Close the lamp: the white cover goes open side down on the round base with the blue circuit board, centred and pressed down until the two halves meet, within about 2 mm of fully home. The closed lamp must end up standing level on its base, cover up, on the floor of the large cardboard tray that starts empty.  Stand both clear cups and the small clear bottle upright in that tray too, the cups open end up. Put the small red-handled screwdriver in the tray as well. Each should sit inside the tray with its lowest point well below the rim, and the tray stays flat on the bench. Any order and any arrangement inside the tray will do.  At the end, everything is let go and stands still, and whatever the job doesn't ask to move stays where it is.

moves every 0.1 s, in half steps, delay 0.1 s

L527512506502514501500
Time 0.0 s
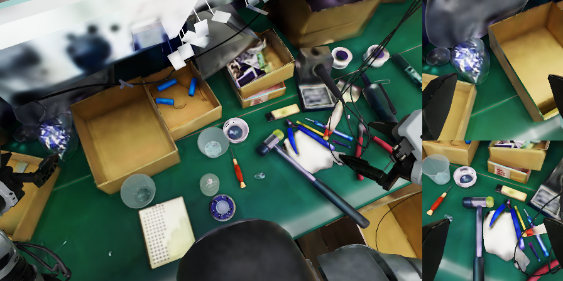C569 R564619295445559559573500568082e595615239 L418623291504560580600498497082e436619229

L555524512502528501500
L557518513506530502500
L561512512506530502500
L568516510506530500500
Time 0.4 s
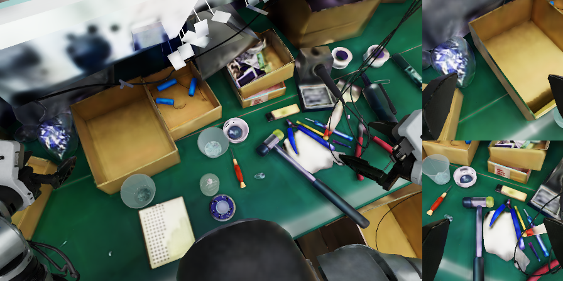C569 R564619295445559559573500568082e595615239 L425628292514560579599498484082e437623229

L580520511506532500500
L555510506506522500500
L553508503506520500500
L562514502504522499500
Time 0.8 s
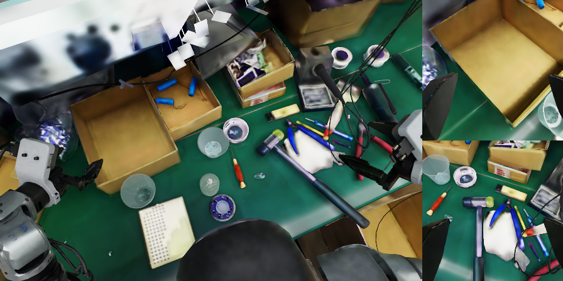C569 R564619295445559559573500568082e595615239 L437632294527559576595497469082e439628229

L579522502504526499500
L558512501504520499500
L561516497502520499494
L566520495502522499494
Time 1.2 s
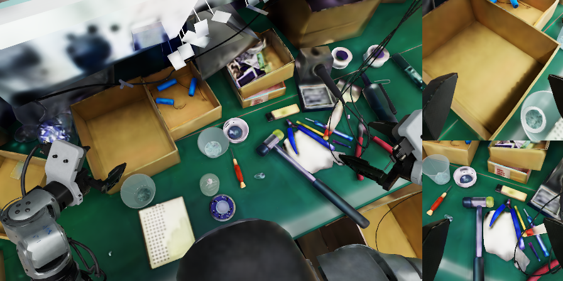C569 R564619295445559559573500568082e595615239 L448636294538557573590497456081e441633230

L579526492502524499500
L560518495504518499500
L561518491504518499495
L568520489504520499495e513522491
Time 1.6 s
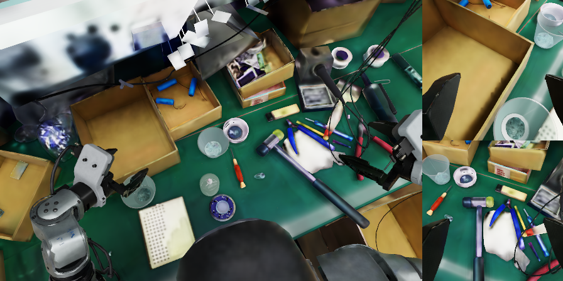C569 R564619295445559559573500568082e595615239 L459640293548555569584496445076e444638230

L580522484506524500500e515524490
L564516488504520499500
L565514484507520498500
L568516481507520498500
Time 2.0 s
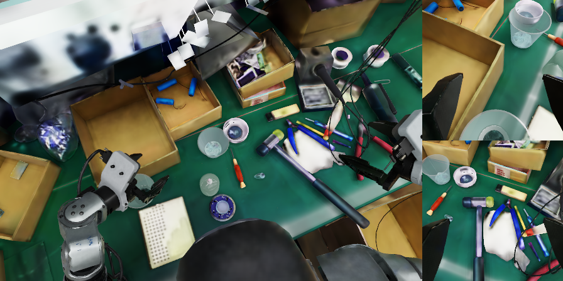C569 R564619295445559559573500568082e595615239 L471643291556553564577497436072e446642228

L578518475507522496500
L562510481507518498500
L554508481504516499500
L547506481504514499500
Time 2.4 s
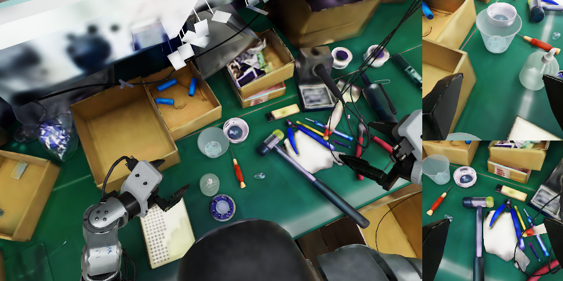C569 R564619295445559559573500568082e595615239 L482646287563550560570497428072e450646227

L546508480503512497500
L536508484503510497500
L531504486503508497500e502504488
L526502489502508499500e497500489
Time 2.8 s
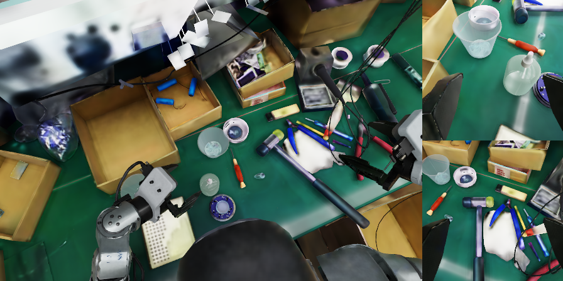C569 R564619295445559559573500568082e595615239 L488647285567548557565498424072e452648226

L525502487502508499500
L522504490502508499500
L522504490502506499500
L522502490502506499500
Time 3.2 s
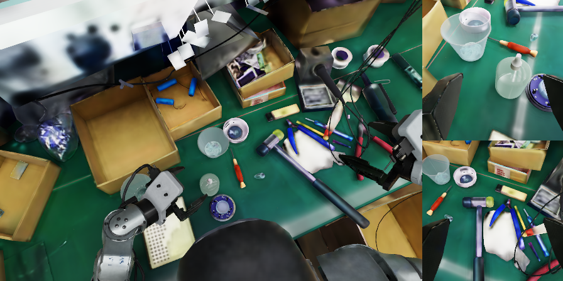C569 R564619295445559559573500568082e595615239 L492648283569547555563499422072e452648225

L517502492
L510502495
L507500496e495496496
L505500497e495496496
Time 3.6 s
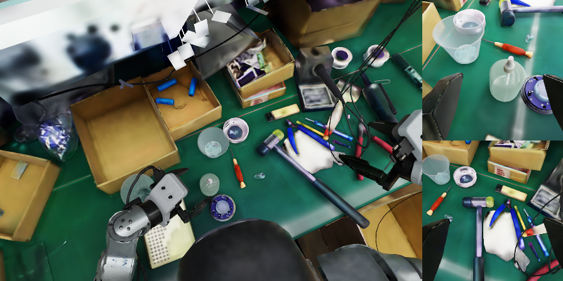C569 R564619295445559559573500568082e595615239 L493648282570546555562500421072e452649225

L506500495
L504500499
hold
hold
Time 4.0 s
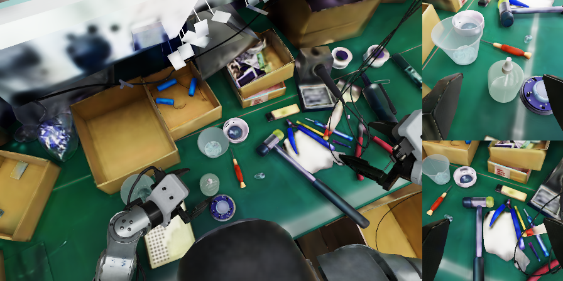C569 R564619295445559559573500568082e595615239 L494648282571546554561499421072e452649224

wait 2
L512520503
L521534508
L524540511
L519532512
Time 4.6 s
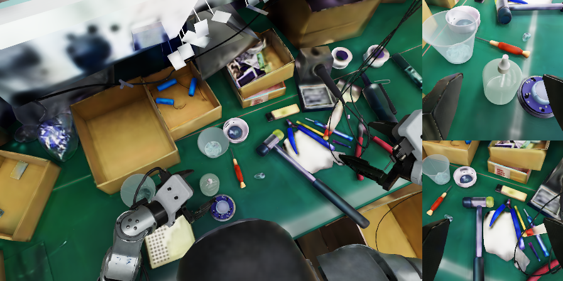C569 R564619295445559559573500568082e595615239 L496652282571546553561498420072e453650223

L516528509
L512522510
L510518509
L508514507
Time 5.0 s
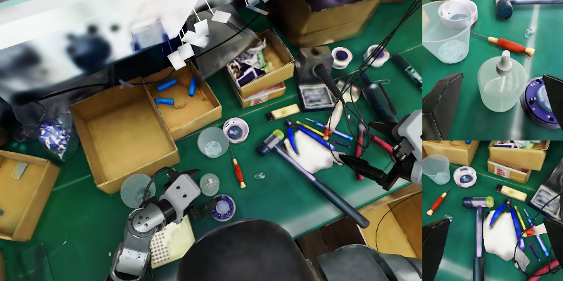C569 R564619295445559559573500568082e595615239 L499657284571546553561498420072e455651222

L508514507
L507514506
L507514506
L505508504
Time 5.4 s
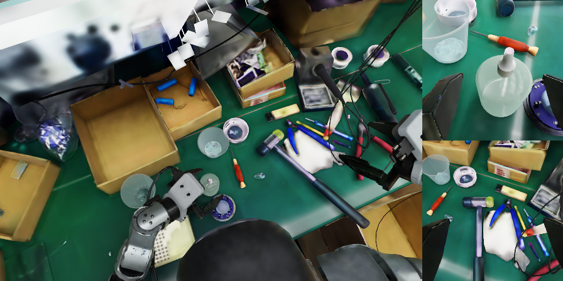C569 R564619295445559559573500568082e595615239 L500659285571546553561498421072e456652221

L503504503500500500494
L502500501501500498494
L500498500501500498487
L502498501502500501487
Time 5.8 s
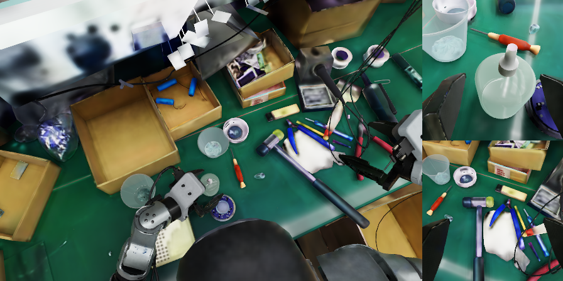C569 R564619295445559559573500568082e595615239 L501660285571546553561498421065e456652221

L499496502502500501487
L499498502502500501487
L500498500502500501487
L500498500502500501487
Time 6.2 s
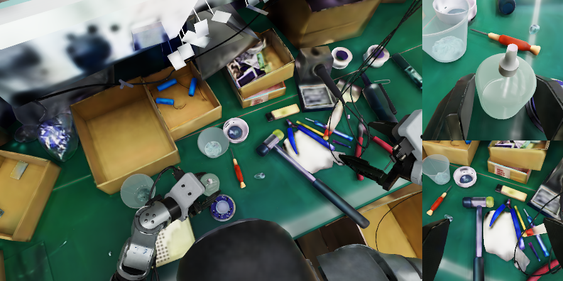C569 R564619295445559559573500568082e595615239 L501660286571546554561498421047e456652221

L500498500500500500487
L502498501500500500494
L500500500500500500494
L500498500500500500494
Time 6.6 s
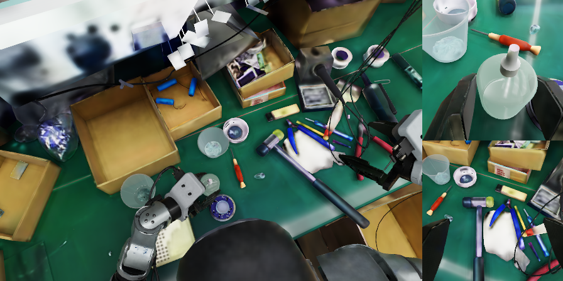C569 R564619295445559559573500568082e595615239 L501660286571546554561498421045e456652222

L500500500500500500504
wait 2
L490470514
L478438525500502500500
L453410532499498498500
L435406531495494496500
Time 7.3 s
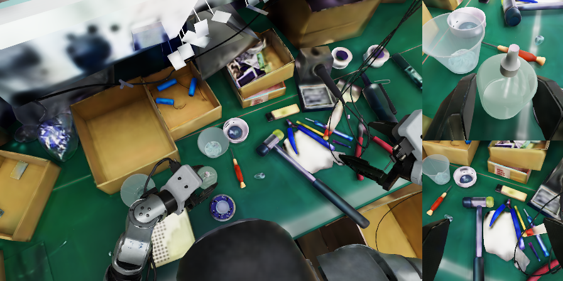C569 R564619295445559559573500568082e595615239 L498653289571545554560501420045e454649227

L414418545495480496500
L405430559495468496500
L414460566495464496500
L424482565495462496500
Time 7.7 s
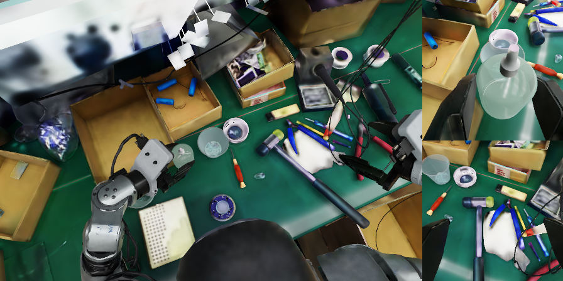C569 R564619295445559559573500568082e595615239 L485638298565545562569501427045e450641238

L433496564497464497500
L435500564498464499500
L434504566500464500500
L439506563500466500500
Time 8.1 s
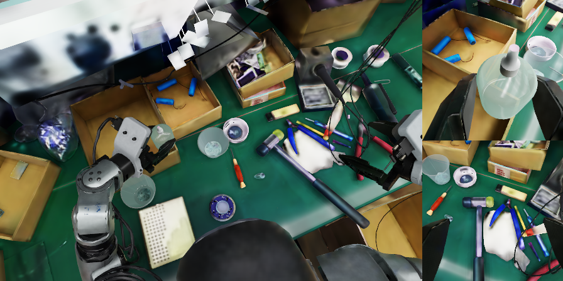C569 R564619295445559559573500568082e595615239 L474637308552546572582498443045e450638242

L439512563500466500500
L437514565499462502500
L447516557499466502500
L448518555501464502500
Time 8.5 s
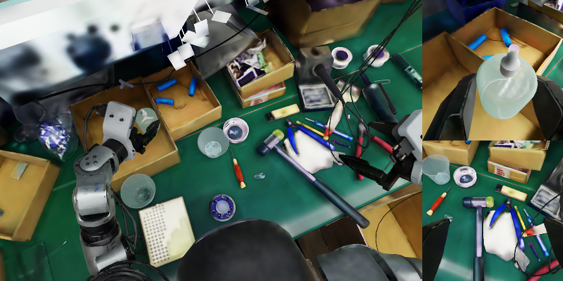C569 R564619295445559559573500568082e595615239 L465640319536546581592497461045e452637246

L445522559501462502500e518494522
L455514547501468502500e513492519
L455518547501466502500
L462524549502466501500
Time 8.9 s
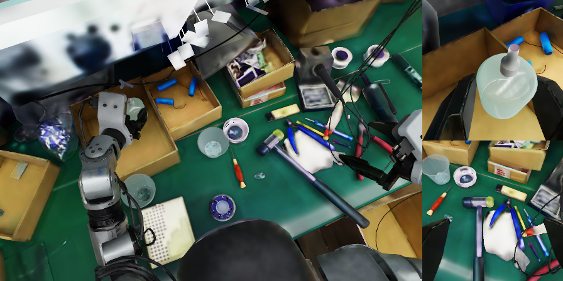C569 R564619295445559559573500568082e595615239 L456644328517547587598499482045e456637250

L469518541502472501500
L464522529503472503500
L476526524503478503500
L481526523503480503500
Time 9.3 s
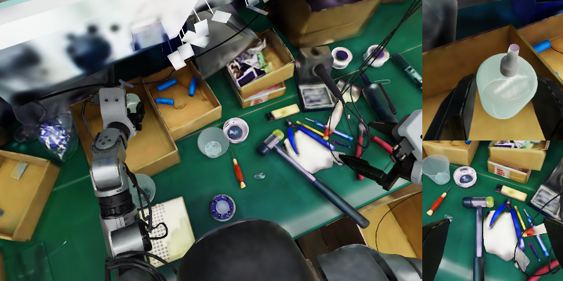C569 R564619295445559559573500568082e595615239 L452650334503547588600498498045e460637252

L480524517501482502500
L490518512501490502500
L494512507
L496510505
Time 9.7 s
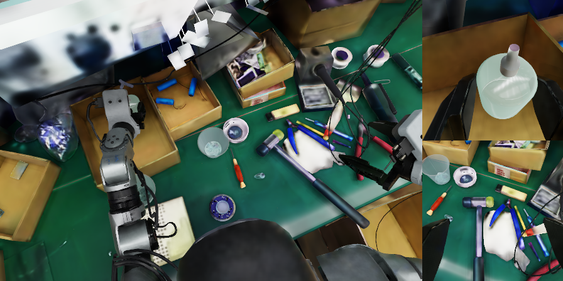C569 R564619295445559559573500568082e595615239 L449656336495548588600498507045e463638253

L501508504
L503508505
L503508505
L503506505
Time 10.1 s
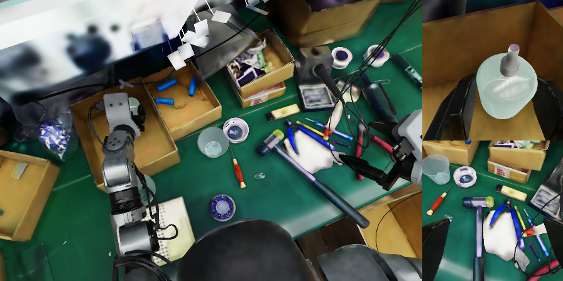C569 R564619295445559559573500568082e595615239 L448659336494548588600498508045e463639253

L505500506
L505496506
L505496504
L505496504
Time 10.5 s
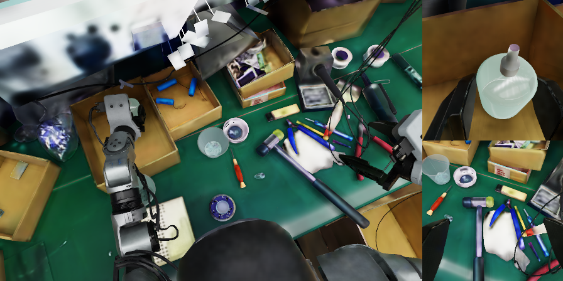C569 R564619295445559559573500568082e595615239 L448660336493547588600498508045e463640252

L505496504
L505496504
L505496504
L503496503
L503496503
L502496501
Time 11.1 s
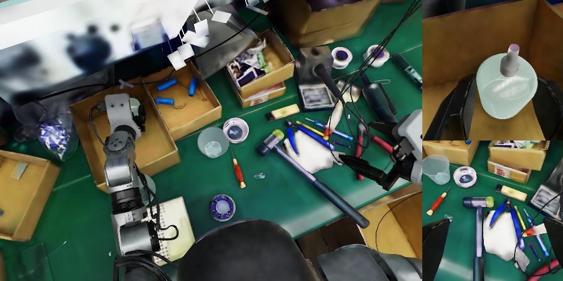C569 R564619295445559559573500568082e595615239 L448660336493547588600499508045e464640253

L502498501
hold
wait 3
L498498499502500501516
L498500499500500500516
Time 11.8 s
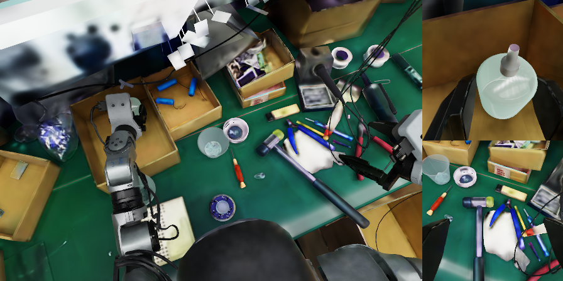C569 R564619295445559559573500568082e595615239 L449659336494547588600499507047e464640253

L498502499500500500510
L498504499
L498504499
hold
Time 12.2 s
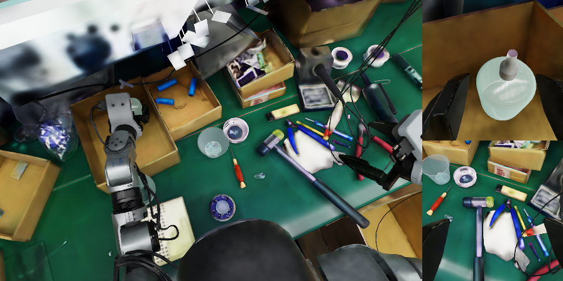C569 R564619295445559559573500568082e595615239 L449659336494546588600499507060e464640253

hold
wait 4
L500466500
L500434500
L526414495501510496500
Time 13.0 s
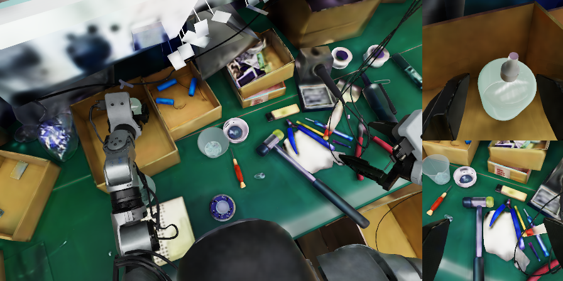C569 R564619295445559559573500568082e595615239 L449657337494547588600500507060e463639253

L555418491502522492500
L576450483498528491494
L583478479495530494494
L590494479495528496493
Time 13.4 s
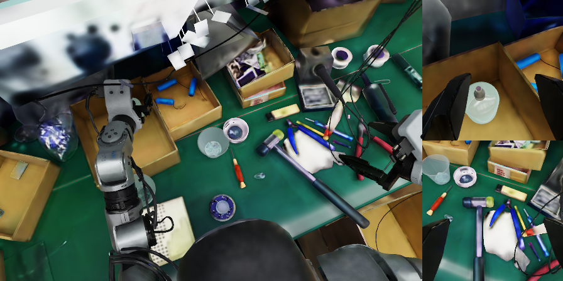C569 R564619295445559559573500568082e595615239 L457644335505546589600497496056e462636255

L589506474494528498487
L586510471494528500487
L582512468493528502490
L584510462492528506495
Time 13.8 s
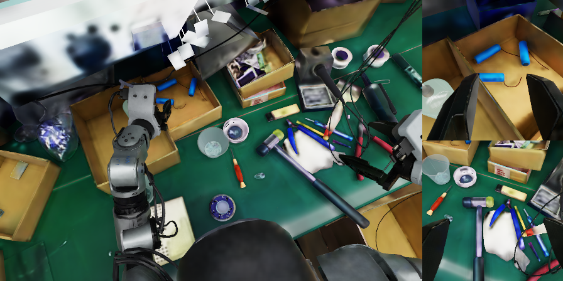C569 R564619295445559559573500568082e595615239 L472644331519548585598497480041e464638254

L582510457491530510500
L573510459491528510500
L572512455492528512500
L571512450492528514500
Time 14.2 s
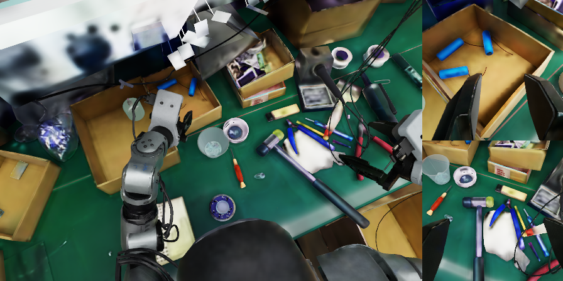C569 R564619295445559559573500568082e595615239 L485645325530553579593502463038e466639254

L561510458492524512500
L557510454494526515500
L560508451495528517500
L549506460496524513500
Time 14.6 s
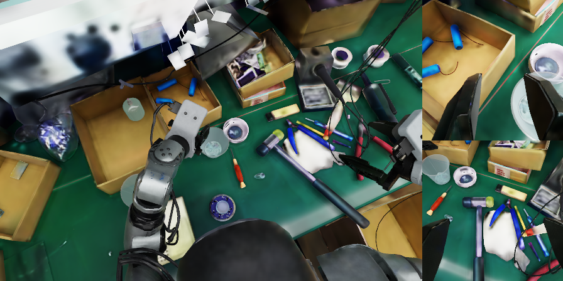C569 R564619295445559559573500568082e595615239 L495646317537559572586508449037e466639254

L541506462495520515500
L534506464495518515500
L539508459494522513500
L532510470494516507500
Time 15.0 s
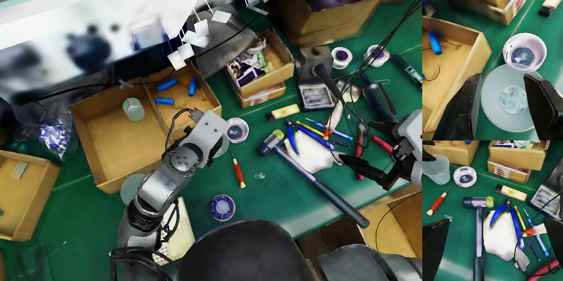C569 R564619295445559559573500568082e595615239 L502646311540563566577517438037e465636256

L521508477496512507500
L518504480498510508500
L516502480498510508500
L513502483498508506500
